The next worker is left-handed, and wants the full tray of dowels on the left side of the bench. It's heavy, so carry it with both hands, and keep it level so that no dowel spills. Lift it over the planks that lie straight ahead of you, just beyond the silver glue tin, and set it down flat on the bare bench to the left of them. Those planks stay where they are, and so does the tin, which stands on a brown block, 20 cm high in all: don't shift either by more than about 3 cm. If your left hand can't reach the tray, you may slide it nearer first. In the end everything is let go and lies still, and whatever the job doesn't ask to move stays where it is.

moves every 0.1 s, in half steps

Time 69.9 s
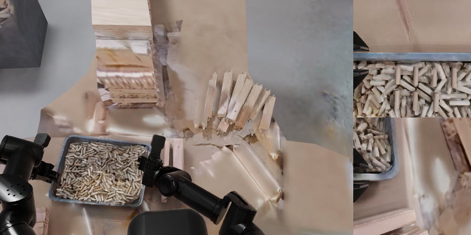C561 R473818383487580558595526486021e545747299 L380819359521598496597479489026e397716305

L491506488
L493504490
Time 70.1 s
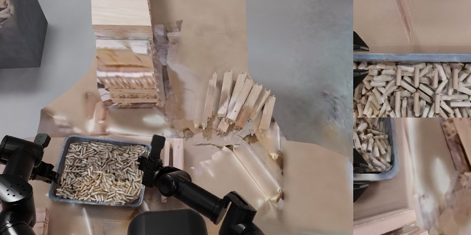C561 R473818383487580558595526486021e545747299 L380820359520598496597479488026e397716305

L494504492
L494504492
L494504492
L494504492
L494504492
L494504492
L494504492
L494504492
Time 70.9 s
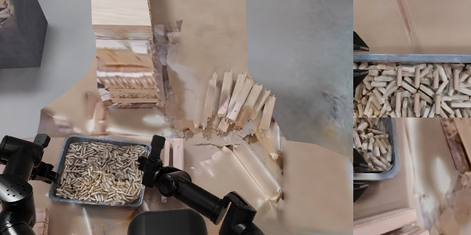C561 R473818383487580558595526486021e545747299 L379820359520598496597479489026e397716305

L496504494
L496502496
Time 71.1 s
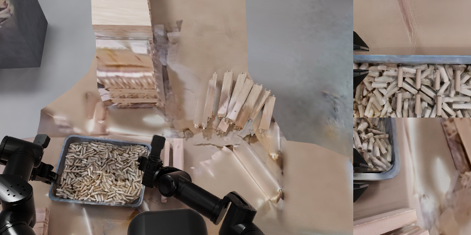C561 R473818383487580558595526486021e545747299 L379820358520598496597479489026e397717304

L498502498
hold
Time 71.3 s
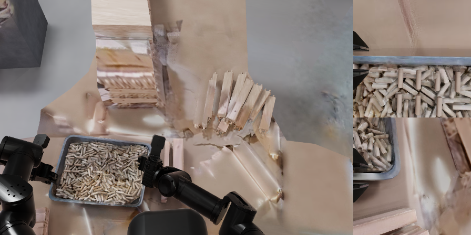C561 R473818383487580558595526486021e545747299 L379820358520598496597480489026e397717304

hold
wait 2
R502490498 L498490498
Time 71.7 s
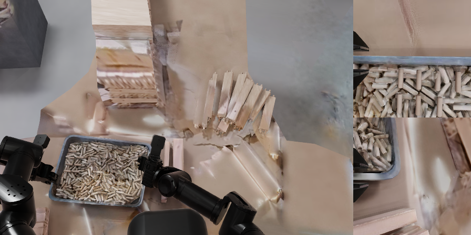C561 R473818383487580558596526486021e545748299 L379820358520598495597480489026e397716304

R506478494 L496480500
R509452489500500500522 L492450500502500500516
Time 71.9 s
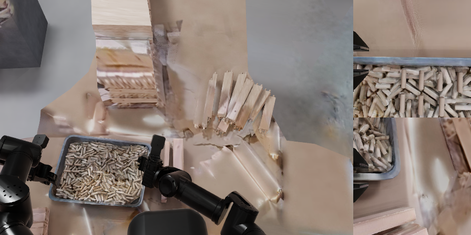C561 R474815382488581558596525486024e548748299 L378818357519598495597480489028e394714303

R511430485500500500522 L492428500502500500516
R507418486500500502515 L490414501502500498512
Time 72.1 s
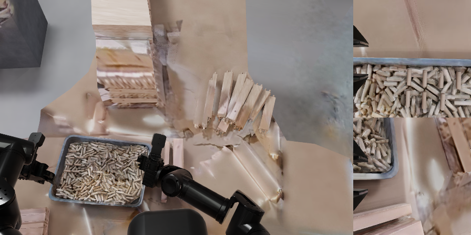C561 R475810380488581558596524486039e551748299 L376812356519598495598481490039e390711301

R507418484 L498414500
R505440490 L498436500
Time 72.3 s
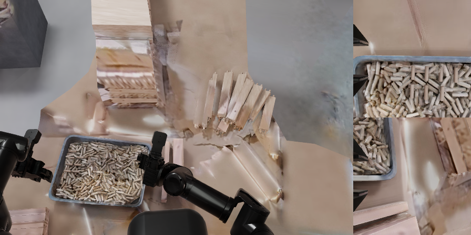C561 R476801378488581558596525485041e555748299 L376803355520598495597480489042e385705298

R504460494e523488513 L498458502
R502482498e515490511 L502480502
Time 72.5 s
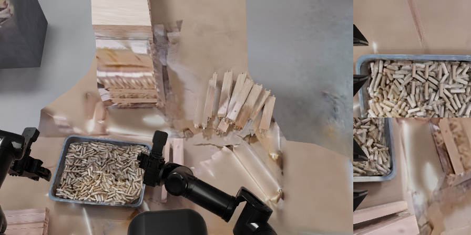C561 R476798377487581557596525485041e556747300 L376800355520598495597480489042e384703297

R500490504 L500490502
R500496502 L502496502
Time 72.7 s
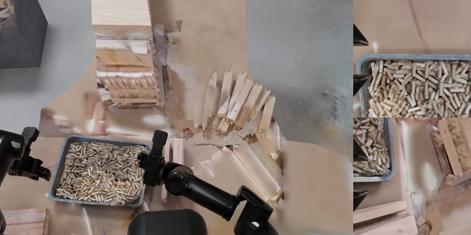C561 R476798377487581558596525485041e557746301 L376800355520598495597480489042e383703297

R500496502 L500496502
R500496502 L500496504
R500498504 L500498504
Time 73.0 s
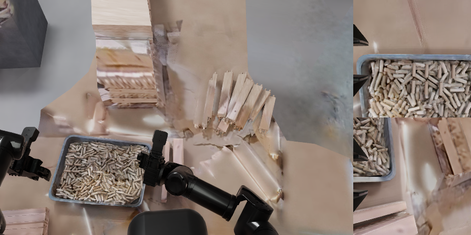C561 R476798377487581558596525486041e557746301 L376799355520598495597480489042e383703297

R500498504
hold
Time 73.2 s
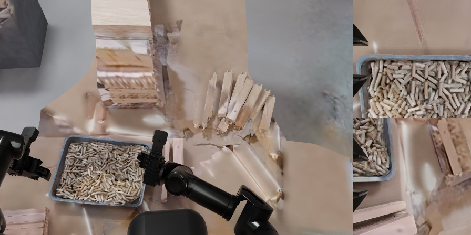C561 R476798378487581558596525485041e557746301 L376799356520598495597480489042e383703297

hold
hold
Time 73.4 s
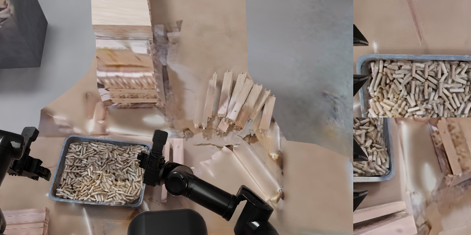C561 R476798378487581558596525486041e557746301 L376799356520598495597480489042e383703297

hold
hold
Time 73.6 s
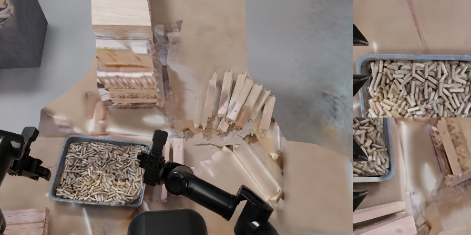C561 R476798378487581558596525486042e557746301 L376799356520598495597480489042e383703297

hold
hold
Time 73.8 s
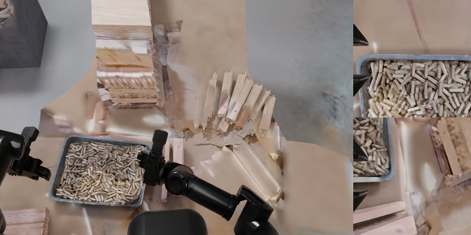C561 R476797378487581558596525486042e557746301 L376799356520598495597480489042e383703297

hold
hold
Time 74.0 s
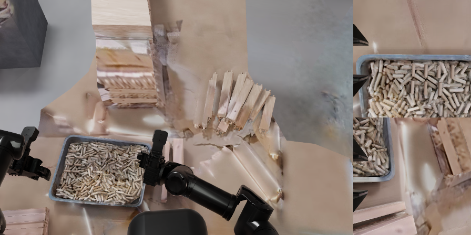C561 R476797378487581558596526486042e557746301 L376799356520598495597480489042e383703297

hold
hold
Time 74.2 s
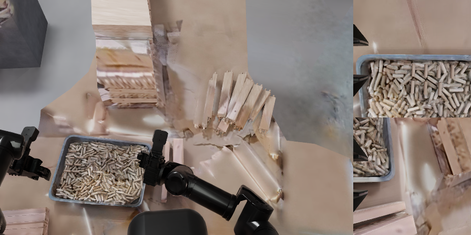C561 R476797378487581558596526486042e557746301 L376799356520598495597480489042e383703297

done
